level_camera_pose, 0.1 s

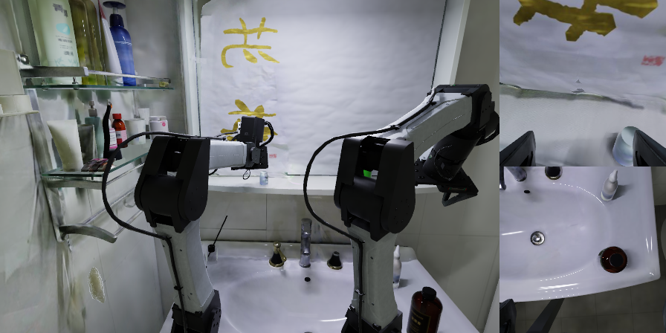R 388 246 570, 5 89 46, 99 1 -13, 98. L -6 221 849, -4 29 96, 100 -3 5, 65. Camera 665, 0 28 96, 100 1 0
R597562392505589546599501487098 L498555462496529596600497505065

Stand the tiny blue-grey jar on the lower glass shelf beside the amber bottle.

L510563461508529595600498492064
